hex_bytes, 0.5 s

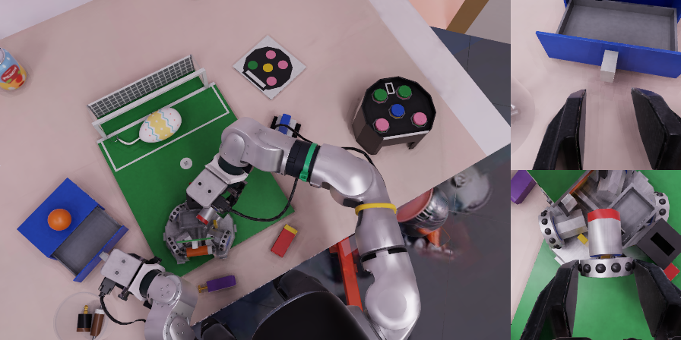R -77 833 216, -33 85 -41, -79 0 62, 41. L -259 872 100, -73 58 35, 43 1 90, 33. Camera 915, 0 95 32, 100 0 0

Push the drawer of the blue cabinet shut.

7F880E800800800800FFF8057F680081780480498B
